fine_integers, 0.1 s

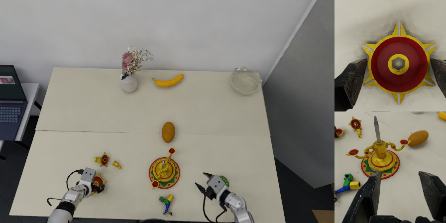R 261 -156 155, 59 69 -43, 76 -65 0, 45. L 256 311 17, 41 -10 -91, -23 -97 0, 78. Camera 72 -42 1107, 46 3 -89, 3 -100 -2
26122,-15563,15513,-21154,-9767,-13441,4487,25626,31086,1695,29970,-3549,6605,7833

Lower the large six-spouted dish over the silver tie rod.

26139,-15575,15528,-21145,-9773,-13415,4522,25641,31119,1662,29983,-3541,6613,7533
